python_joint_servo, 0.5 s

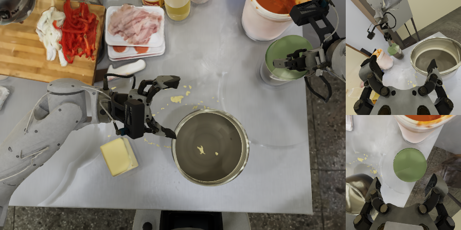R joints 0 -36 17 -89 -5 16 75, 537 -255 198, 37 21 -90, 33 -94 -9, 120. L joints 29 -36 -29 -101 66 -45 27, 389 33 271, -2 -99 -13, -87 8 -48, 120. Camera 299 5 855, 13 7 -99, 1 -100 -7
right.servo_j([0.006, -0.630, 0.304, -1.562, -0.080, 0.285, 1.308])
right.gripper.move(0.120)
left.servo_j([0.509, -0.628, -0.515, -1.760, 1.143, -0.783, 0.467])
left.gripper.move(0.120)

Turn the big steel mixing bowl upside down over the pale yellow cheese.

right.servo_j([-0.141, -0.170, 0.380, -1.986, 0.225, -0.186, 0.988])
right.gripper.move(0.121)
left.servo_j([0.443, -0.831, -0.381, -1.511, 0.992, -0.887, 0.454])
left.gripper.move(0.121)
